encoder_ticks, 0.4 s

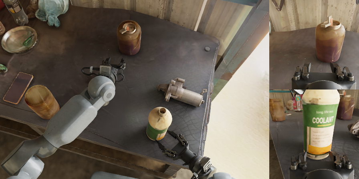R joints 97 -65 -148 102 9 -4 -48, 414 -98 20, 55 76 -35, 81 -59 -1, 64. L joints 28 -67 8 -83 -55 33 -42, 714 167 103, 86 6 -51, 7 -100 0, 56. Camera 118 -34 1008, 45 8 -89, 19 -98 0
3154,1306,363,3208,2150,2000,1497,64,2365,1289,2143,1104,1425,2426,1565,56

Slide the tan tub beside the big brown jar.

3197,1270,354,3193,2113,1982,1481,64,2427,1388,2160,955,1348,2413,1505,56
